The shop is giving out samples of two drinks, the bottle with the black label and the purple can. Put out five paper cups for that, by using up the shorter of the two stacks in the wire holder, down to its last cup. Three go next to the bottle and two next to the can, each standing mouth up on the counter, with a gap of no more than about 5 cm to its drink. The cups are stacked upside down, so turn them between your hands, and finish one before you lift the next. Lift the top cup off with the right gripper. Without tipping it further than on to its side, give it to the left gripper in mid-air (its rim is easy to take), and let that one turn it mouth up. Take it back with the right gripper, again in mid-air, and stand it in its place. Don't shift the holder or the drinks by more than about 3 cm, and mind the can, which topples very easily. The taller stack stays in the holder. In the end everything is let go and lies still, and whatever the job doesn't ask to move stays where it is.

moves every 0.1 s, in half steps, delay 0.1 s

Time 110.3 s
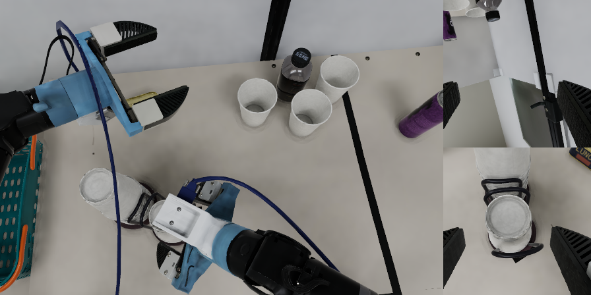C571 R472639265443577526542500591085 L476603325580527554448485584095

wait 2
R482522508
R462544516
R455552521
R459548519
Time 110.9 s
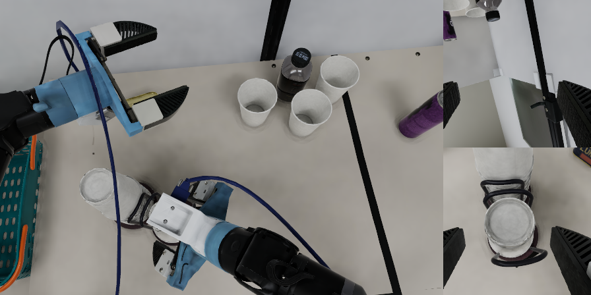C571 R469643267443578526541500591085 L476603325580527554448485584095

R466540515
R475530509
R480522506
R490512504500500500469
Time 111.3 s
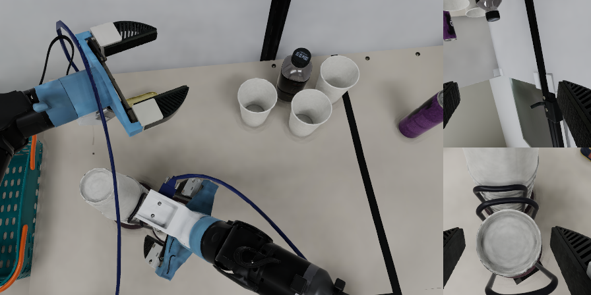C571 R464650269443578526541500591085 L476603325580527554448485584095

R494506503500500500469
R497502503500500500480
R499500501501500501491
R499498501501500501491
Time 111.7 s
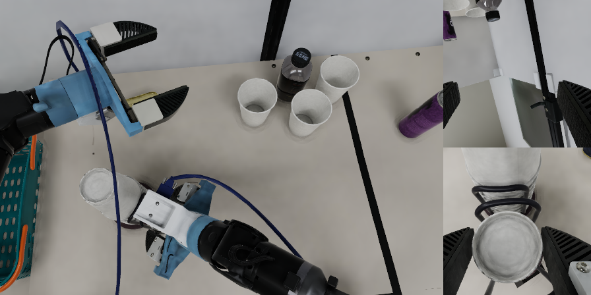C571 R463651269443578526541500591064 L476603325580527554448485584095

R497500503500500500491
R499470501
R499440501
R499416501
R500402503
R503398500
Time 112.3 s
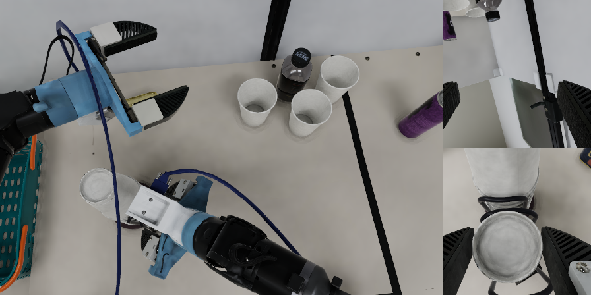C571 R462644269444579525540499592064 L476603325580527554448485584095

R504400498
R510402501500508506490
R513400507500512508490
R516402510499514510490
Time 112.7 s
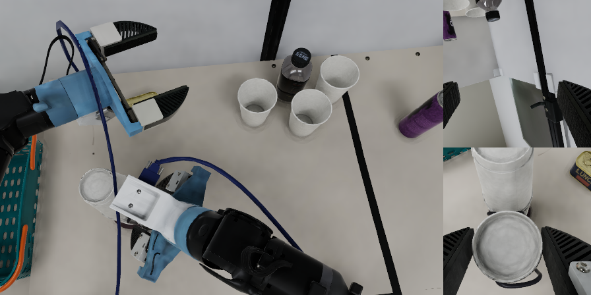C571 R462629270444579525541500591064 L476603325580527554448485584095

R535420527499518513490
R553440543498522517490
R569460552498526517490
R573472553495526517490
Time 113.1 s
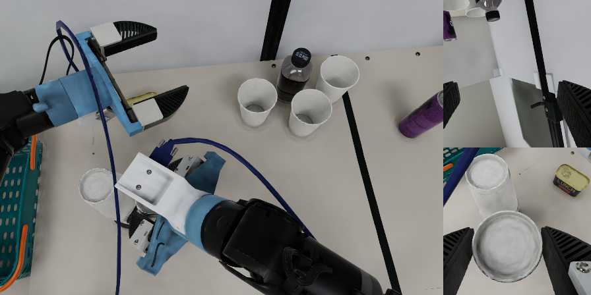C571 R467618275441575531549502587064 L476603325580527554448485584095

R571478553496526518490
R569480555498524520490
R569478555498524520490
R569478555498524520490
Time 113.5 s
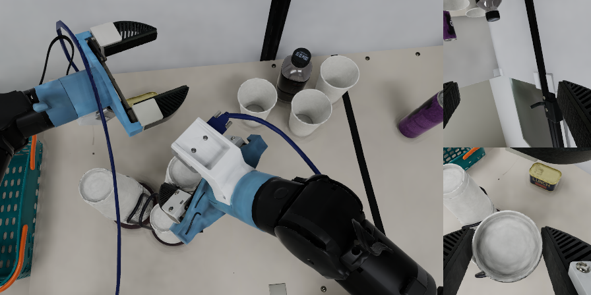C571 R479615284440571537561510579064 L476603325580527554448485584095

R569476555498524520490
R569478555499524518490
R571478553499524518490
R569478552499524518490
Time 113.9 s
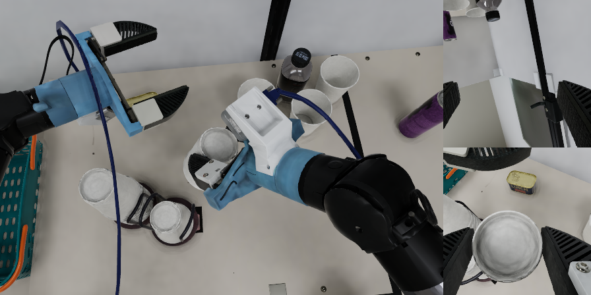C571 R490612294440566544570518569064 L476603325580527554448485584095

R571476553500524520490
R571476553500524520490
R569478552500524520490
R561480547499524518490 L522504480500508500500
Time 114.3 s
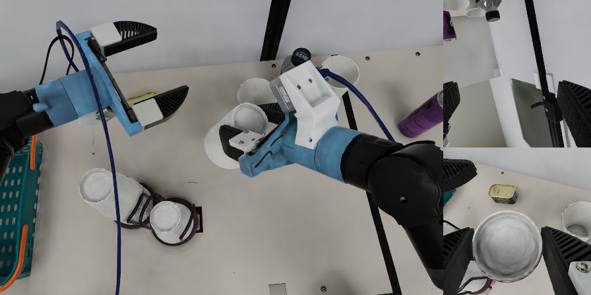C571 R502610304440561551577526559064 L476603325580527554448485584095

R552482538499524518490 L544510459500516500500
R546484536498524517490 L564514442500524500500
R532488525499518513490 L554510446501522499500
R524490518498518514490 L557504441503522500500
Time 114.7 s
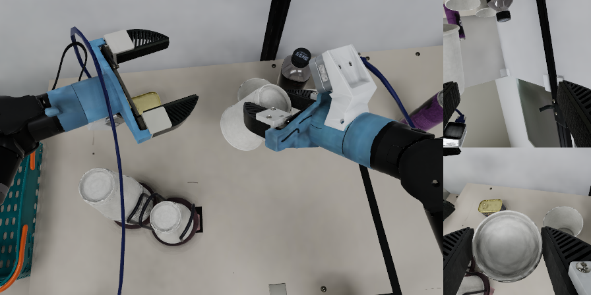C571 R511607311442557558581533549064 L481606321583527549453487587095

R520492516498522517490 L559502438504524498500
R522492515496524518490 L565504432504526498500
R519490512498520514490 L554502441504522498500
R513488507499514510490 L550502456503518500500
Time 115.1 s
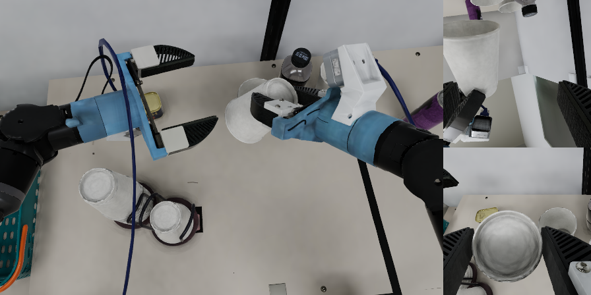C571 R514608314444555563583539540064 L490607314588526540462487592095

R509490503502508507490 L546502469503516500500
R508492500502504504490 L543504475503514500500
R507492498 L538506481503512500500
R507492498 L532506484503512500500
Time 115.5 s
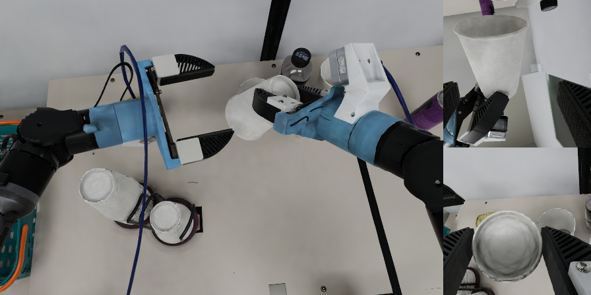C571 R515607315445554564583542536064 L497608309590526534468487594095

R504492498 L527504487501510499500
R503492497 L525504488501508499500
R503492497 L524504487501508499500
R503492497 L524502487503508500500
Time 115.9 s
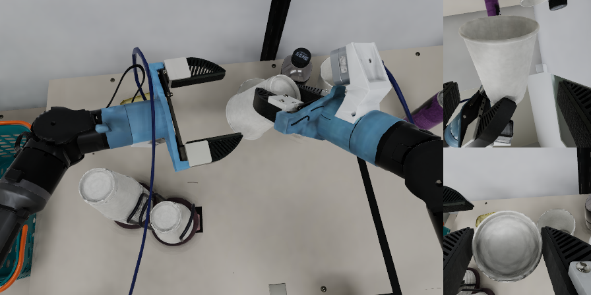C571 R515607315445553564583542536064 L501610309591526531471487595095

R503492497 L521502490503508500500
R503492497 L515500490503506500500
R504494498 L510500493503506500500
R504496498 L507498493
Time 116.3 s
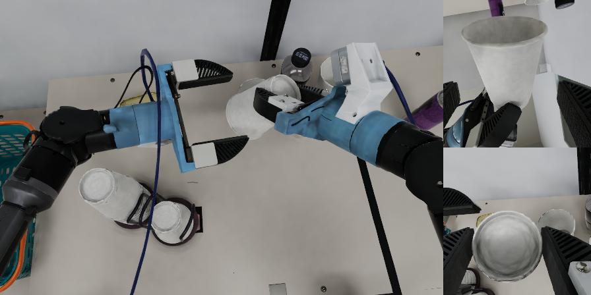C571 R515606315445553565583542536064 L503610308592526529473487595095

L505498491
L507498490
L505498491
L505498491
L507498490
L505498489
L505498489
L505498489
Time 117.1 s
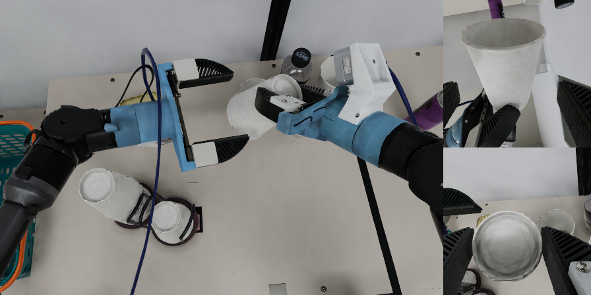C571 R516606315445553565583542536064 L503610308592526529473487595095

L504498490
L505498489
L505498491
L504498493
L504498493
L504498493
L504498493
L504500493
L504498493
L503498494
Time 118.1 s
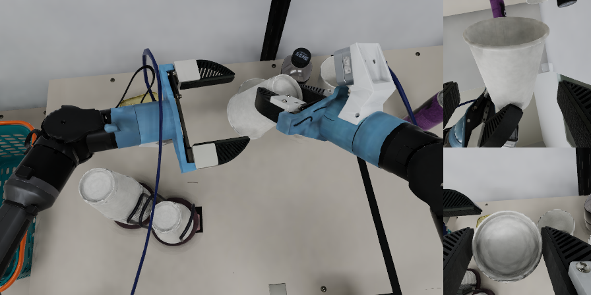C571 R516606315445553565583542536064 L504610308592525528474486596095

L501500496
hold
R499504499 L528506505
R500506497 L556512514
R499504499 L576516522
L580520529
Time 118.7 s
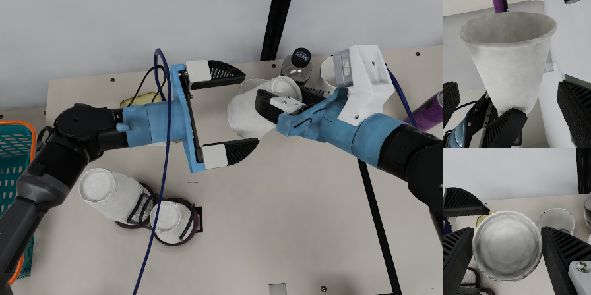C571 R516607314445553565583542536064 L509611308593525526477485596095

L564516528
L549512524499494499500
L526506519499494499469
L509502514500494500469
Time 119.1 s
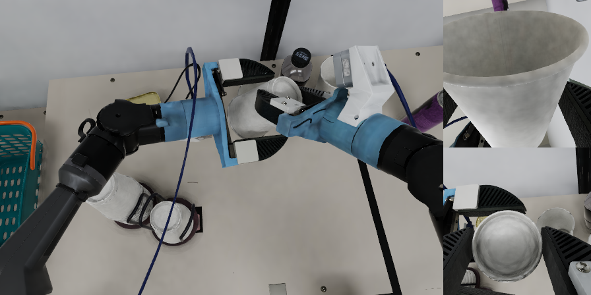C571 R516607314445553565583542536064 L520614310593525526477485596089

L500500511500494500481
L502500504497498500491
L502500504497498500491
L502500504497498500491
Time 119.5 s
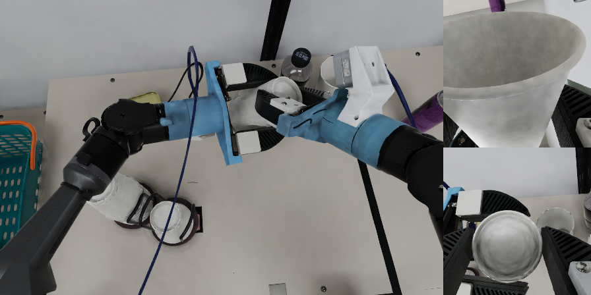C571 R516607314445553565583542536064 L521614311593525527476485596073

R500500500500502500522
R500500500500502500522
R500500500500500500516
hold
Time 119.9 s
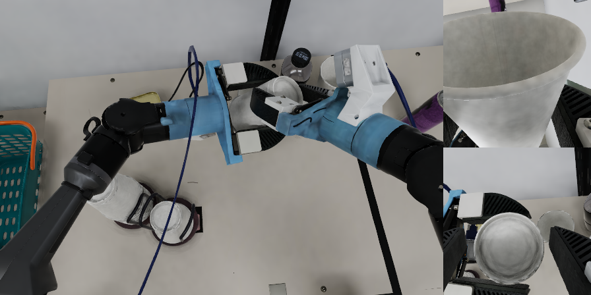C571 R516606315446552566583542536084 L521614312593525527476486596073

R500504497
R500504497
R500504497
R516490477
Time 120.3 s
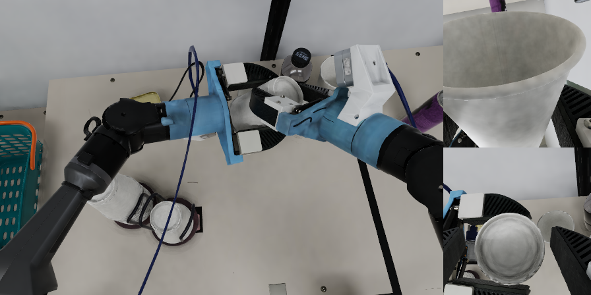C571 R516606315446552566583542536085 L521614312593525527476486596073

R531474455
R542464441
R531474453
R523478461497498497475 L500500500546510513490
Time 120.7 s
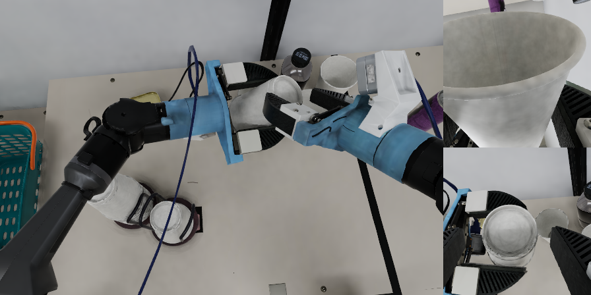C571 R521602309446551567584542535085 L521614312593526527475486596073

R520478470498500493475 L500500500591520526490
R519478477500504489468 L500500500627528535490
R518478484500508486481 L499500501640530539490
R517484491500510486489 L499498501641530540490
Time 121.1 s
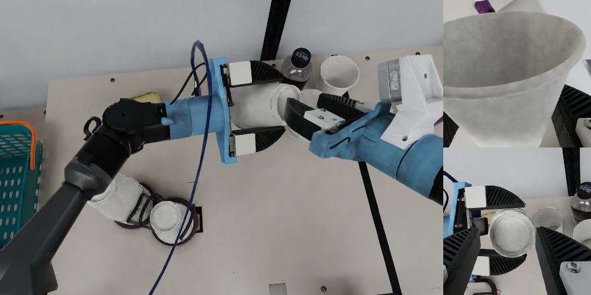C571 R524597306448552568585539535050 L521614311593525529490443581073

R511488494500510486500 L499498501641530540490
R508490497501510484500 L500498500642532539490
R508490500501510484500 L499498499644532540490
R509488503502510483500 L499498499644532540490
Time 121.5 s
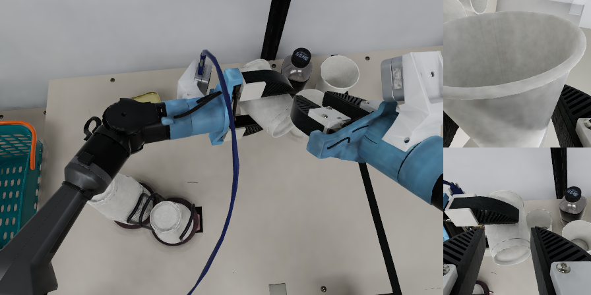C571 R525594305456555571590532531044 L521615310593523530518403517073

R509486505502512483500 L499498499642532542490
R509490508501512484500 L499498499641532540490
R510496510500512483500 L499498499641532540490
R512500511498512482500 L501496499644532540490
